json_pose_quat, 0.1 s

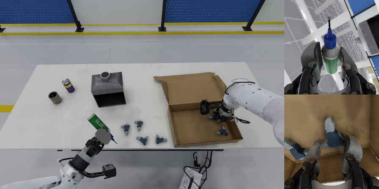R 531 -363 16, 0 0 -100, 97 -24 0, 47. L 371 178 214, 81 -57 12, 40 41 -82, 34. Camera 145 25 774, 58 2 -81, 1 -100 -2
{"right": {"position": [0.531, -0.363, 0.016], "rotation": [0.002, 0.787, 0.618, 0.000], "gripper": 0.047}, "left": {"position": [0.371, 0.178, 0.214], "rotation": [0.525, -0.117, 0.655, -0.531], "gripper": 0.034}}

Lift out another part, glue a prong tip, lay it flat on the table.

{"right": {"position": [0.531, -0.363, 0.017], "rotation": [0.003, 0.787, 0.617, 0.000], "gripper": 0.002}, "left": {"position": [0.371, 0.177, 0.214], "gripper": 0.000}}
